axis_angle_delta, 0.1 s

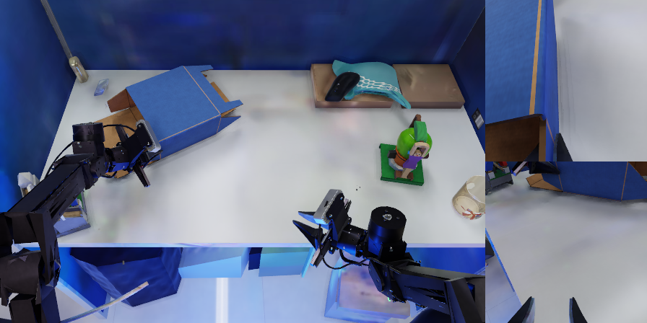R 356 -142 105, 56 79 -25, 81 -58 -1, 21. L 577 182 77, 52 -70 -48, -85 -42 -31, 3. Camera -6 3 854, 57 -3 -82, -6 -100 0

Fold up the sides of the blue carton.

right position: -0.1 0.1 0.2; rotation: 0.30 -0.47 0.83 0.7; gripper: 2.1
left position: 0.0 0.2 -0.4; rotation: -0.40 0.92 0.00 9.9; gripper: 0.0
